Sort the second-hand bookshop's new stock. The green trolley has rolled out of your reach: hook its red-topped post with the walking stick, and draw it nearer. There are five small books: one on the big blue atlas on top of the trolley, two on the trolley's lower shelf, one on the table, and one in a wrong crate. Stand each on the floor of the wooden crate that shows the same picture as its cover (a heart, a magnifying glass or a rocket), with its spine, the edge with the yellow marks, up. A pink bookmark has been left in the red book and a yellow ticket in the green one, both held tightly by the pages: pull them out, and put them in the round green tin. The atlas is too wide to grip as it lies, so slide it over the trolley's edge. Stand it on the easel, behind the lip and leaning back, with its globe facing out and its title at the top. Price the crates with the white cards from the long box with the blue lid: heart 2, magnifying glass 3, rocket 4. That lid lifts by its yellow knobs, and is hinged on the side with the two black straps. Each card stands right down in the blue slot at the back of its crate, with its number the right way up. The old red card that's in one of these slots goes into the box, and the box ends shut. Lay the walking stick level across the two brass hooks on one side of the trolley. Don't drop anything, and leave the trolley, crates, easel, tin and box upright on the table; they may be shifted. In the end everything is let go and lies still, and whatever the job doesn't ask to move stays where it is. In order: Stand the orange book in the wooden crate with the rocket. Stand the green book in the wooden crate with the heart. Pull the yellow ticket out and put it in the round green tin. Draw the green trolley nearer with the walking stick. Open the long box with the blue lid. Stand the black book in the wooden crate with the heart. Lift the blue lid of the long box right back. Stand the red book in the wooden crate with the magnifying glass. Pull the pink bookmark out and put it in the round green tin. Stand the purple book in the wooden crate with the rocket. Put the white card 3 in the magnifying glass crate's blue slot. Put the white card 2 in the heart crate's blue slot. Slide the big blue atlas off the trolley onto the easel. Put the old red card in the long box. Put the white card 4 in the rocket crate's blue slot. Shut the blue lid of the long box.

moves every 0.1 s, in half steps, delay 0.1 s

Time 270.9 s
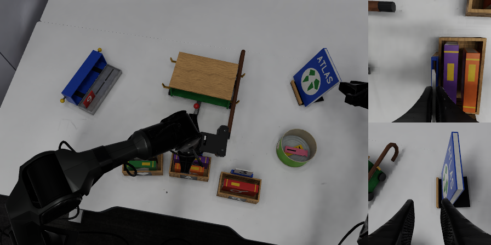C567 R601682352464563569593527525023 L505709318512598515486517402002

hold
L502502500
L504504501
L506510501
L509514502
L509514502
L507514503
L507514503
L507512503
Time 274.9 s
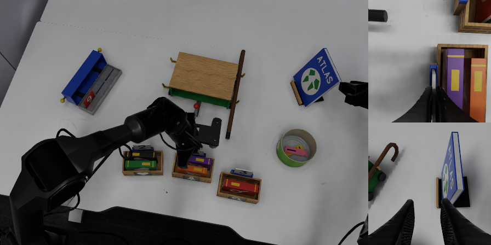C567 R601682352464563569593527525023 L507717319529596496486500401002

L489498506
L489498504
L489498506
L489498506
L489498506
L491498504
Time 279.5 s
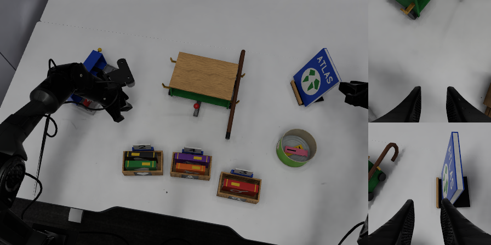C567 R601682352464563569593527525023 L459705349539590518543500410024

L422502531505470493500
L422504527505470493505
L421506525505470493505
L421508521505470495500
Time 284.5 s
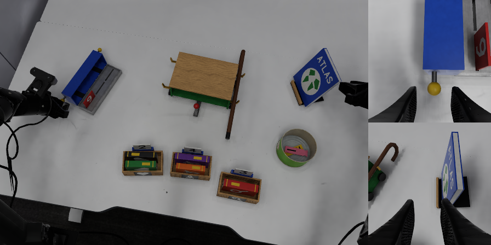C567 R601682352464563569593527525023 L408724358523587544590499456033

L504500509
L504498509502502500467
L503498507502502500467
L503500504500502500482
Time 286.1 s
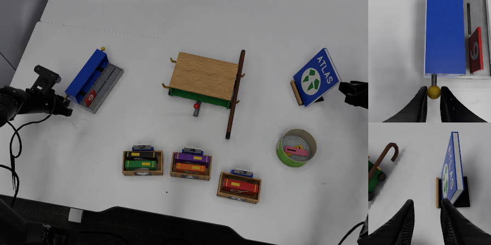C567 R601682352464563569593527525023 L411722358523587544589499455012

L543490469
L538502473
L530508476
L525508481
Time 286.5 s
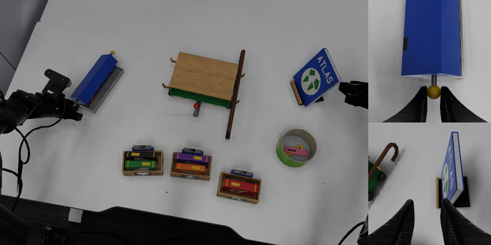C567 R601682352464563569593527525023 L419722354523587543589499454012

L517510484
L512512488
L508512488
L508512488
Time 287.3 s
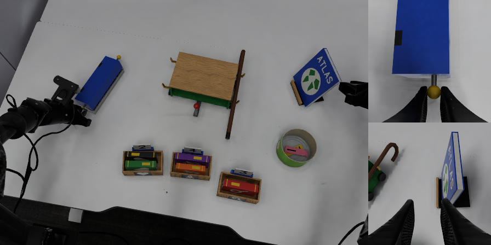C567 R601682352464563569593527525023 L424725352523587544589499455012

L499510494
L497506494
L495504495
L495504495
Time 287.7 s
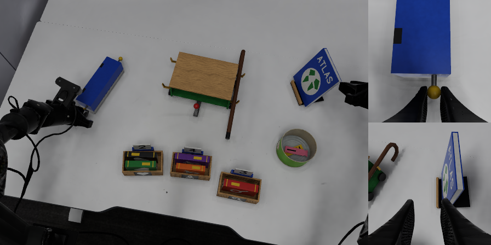C567 R601682352464563569593527525023 L424726352523587544589499455012

L495504495500500500521
L495504495500500500521
L495502495498500500515
L497502494
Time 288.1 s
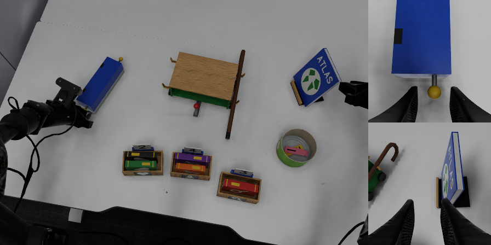C567 R601682352464563569593527525023 L425726352523586545589500454031

L499502496
hold
hold
hold
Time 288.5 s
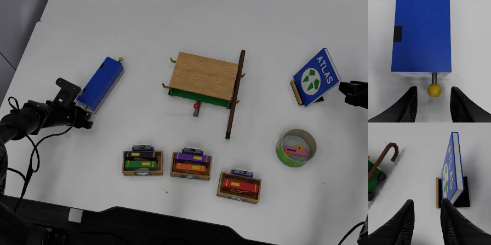C567 R601682352464563569593527525023 L424726351523587544589500454032

hold
hold
hold
L496484491
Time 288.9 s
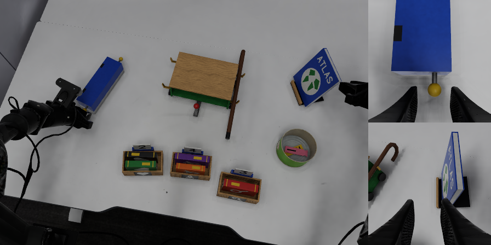C567 R601682352464563569593527525023 L424726351523587544589500454032

L493470483
L492458477
L491454473
L495458472
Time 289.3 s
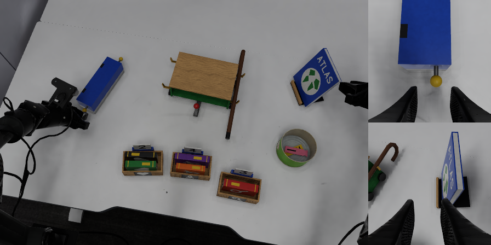C567 R601682352464563569593527525023 L423722349522587544589500455032

L499462474502502498500
L502448455507502495500
L502428436511504494500
L503430432511504496500
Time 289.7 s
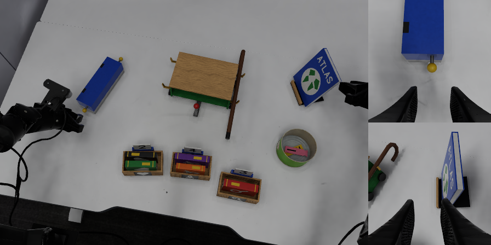C567 R601682352464563569593527525023 L422714343524585546589500455032

L507440438511504496500
L505466460508504499500
L505484481
L503494493
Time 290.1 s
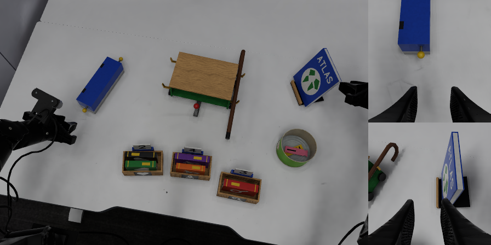C567 R601682352464563569593527525023 L422706335526582551589500454032

L502496498
L502496498
L502496500
L502496500
hold
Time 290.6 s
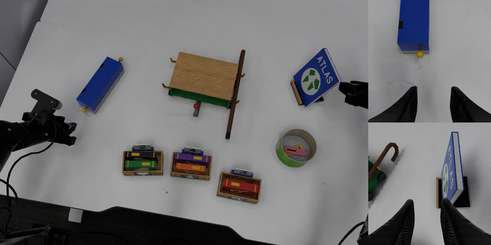C567 R601682352464563569593527525023 L422705334526582551588501453032

hold
hold
hold
hold
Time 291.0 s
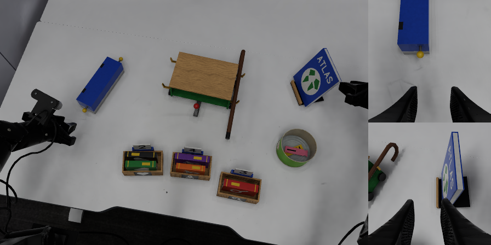C567 R601682352464563569593527525023 L422705334526582551588501453032

hold
hold
hold
hold
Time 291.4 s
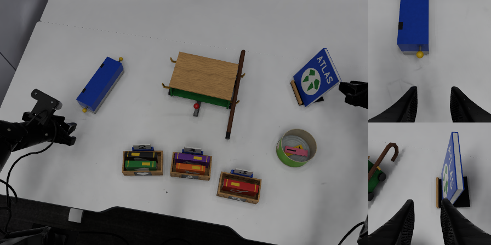C567 R601682352464563569593527525023 L422705334526582551588501453032

hold
hold
hold
hold
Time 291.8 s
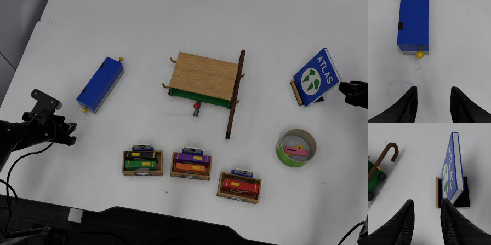C567 R601682352464563569593527525023 L422705334526582551588501453032

done
